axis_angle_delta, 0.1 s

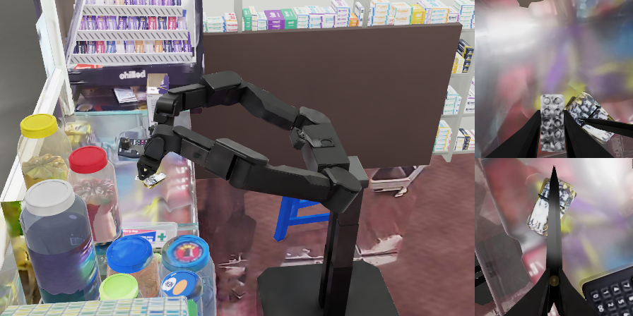R 688 -30 55, 18 41 -89, 92 -40 0, 9. L 749 115 70, 42 -9 -90, -20 -98 0, 24. Base. Camera 598 1620 1151, -9 -82 -56, -99 11 0

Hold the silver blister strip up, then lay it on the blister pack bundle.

right position: -1.4 -3.0 0.1; rotation: 0.23 -0.11 0.97 1.4; gripper: 0.4
left gripper: 1.8
base: 0.0 0.0 0.1
